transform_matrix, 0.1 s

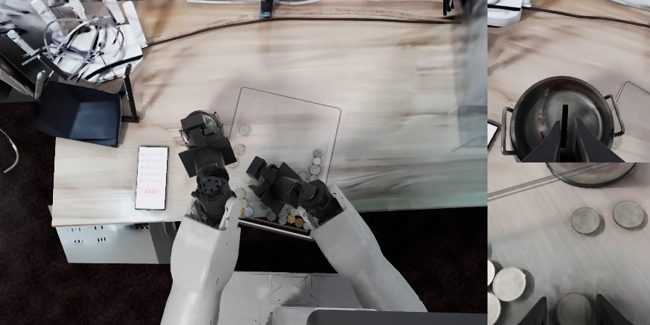R 403 122 16, 29 61 -74, 87 -49 -6, 34. L 483 241 168, 76 20 -61, 33 -94 10, 11. Camera 211 143 1244, 19 1 -98, 3 -100 0
right matrix: 0.400 0.868 0.293 0.403 0.624 -0.492 0.607 0.122 0.672 -0.060 -0.738 0.016; gripper: 0.034
left matrix: 0.556 0.328 0.764 0.483 0.277 -0.939 0.202 0.241 0.784 0.099 -0.613 0.168; gripper: 0.011

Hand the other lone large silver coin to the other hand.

right matrix: 0.398 0.868 0.296 0.404 0.626 -0.493 0.605 0.122 0.671 -0.055 -0.739 0.012
left matrix: 0.552 0.329 0.766 0.484 0.284 -0.938 0.198 0.240 0.784 0.108 -0.611 0.170; gripper: 0.012
